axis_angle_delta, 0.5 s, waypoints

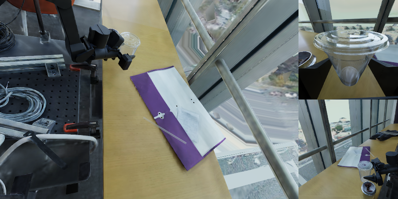R 497 240 63, 84 50 -20, 51 -86 -1, 85. Camera 347 -320 518, 37 50 -79, 93 -16 33

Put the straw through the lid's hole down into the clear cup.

position: -5.6 -3.3 7.3; rotation: 0.86 0.25 0.45 0.1
